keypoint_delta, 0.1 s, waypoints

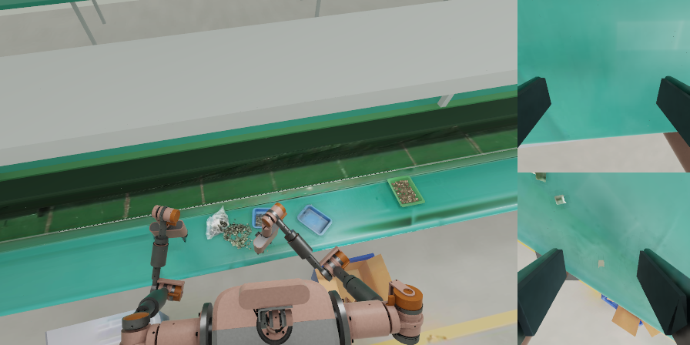R 7 1345 474, -2 100 0, 64 2 76, 51. L -422 1299 493, 0 100 -2, 100 0 8, 78. Camera 1386, -2 83 56, 100 2 0

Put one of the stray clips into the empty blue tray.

R499508501509501504503499497 L500500500
